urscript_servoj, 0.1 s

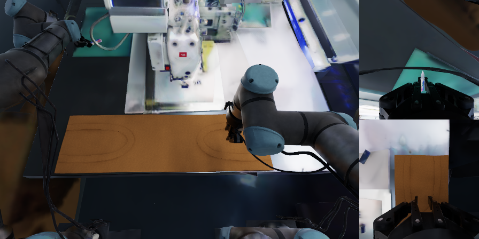R joints 88 -98 135 -127 -90 -92, 359 -185 81, 0 1 -100, -100 0 0, 35. L joints 99 -31 55 -129 -122 65, 866 430 26, 29 -50 -82, 87 50 1, 13. Camera 69 0 753, 46 -1 -89, -1 -100 1
servoj([1.5312, -1.7073, 2.3617, -2.2249, -1.5683, -1.6059]) # right
rq_move(155) # right
servoj([1.7242, -0.5365, 0.9608, -2.2431, -2.1343, 1.1347]) # left
rq_move(217) # left

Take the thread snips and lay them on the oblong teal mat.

servoj([1.7255, -0.5352, 0.9629, -2.2417, -2.1381, 1.1327]) # left
rq_move(150) # left
